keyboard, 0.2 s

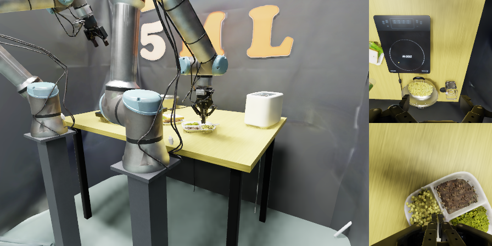R 97 265 1048, 0 100 0, -95 0 33, 5. L -479 -113 1331, 28 87 40, -84 3 53, 88. Camera 311, 0 25 97, 100 0 0

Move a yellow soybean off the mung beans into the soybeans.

R> d2 f1 s2 x5
